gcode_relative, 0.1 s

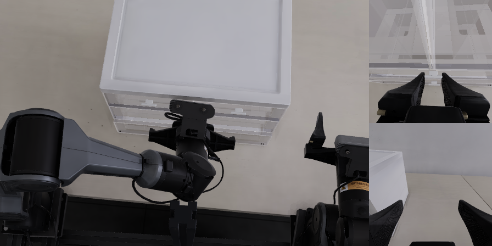R 180 -305 193, 97 -4 -25, -3 -100 6, 99. L 181 -15 109, 68 3 -74, 0 -100 -5, 28. Camera -131 -27 978, 34 3 -94, 9 -100 0

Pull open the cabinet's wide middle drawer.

T2 G91 G1 X9.2 Y-0.2 Z0.1 A-0.1 B-0.4 C-0.1 S16.9
